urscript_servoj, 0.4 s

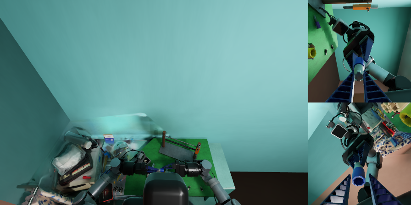R joints -22 -42 22 -89 -137 71 -52, 309 -33 244, 0 100 0, -71 0 -71, 35. L joints -24 48 -30 -95 141 60 98, 312 7 245, 1 -100 0, -1 0 100, 18. Camera -65 0 1267, 71 3 -71, 2 -100 -2
servoj([-0.3767, -0.7382, 0.3817, -1.5492, -2.3992, 1.2432, -0.9034]) # right
rq_move(168) # right
servoj([-0.4190, 0.8298, -0.5299, -1.6515, 2.4631, 1.0439, 1.7146]) # left
rq_move(211) # left

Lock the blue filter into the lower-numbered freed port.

servoj([-0.3810, -0.7317, 0.3799, -1.5401, -2.4007, 1.2498, -0.9103]) # right
rq_move(255) # right
servoj([-0.4187, 0.8301, -0.5304, -1.6530, 2.4629, 1.0424, 1.7140]) # left
rq_move(255) # left
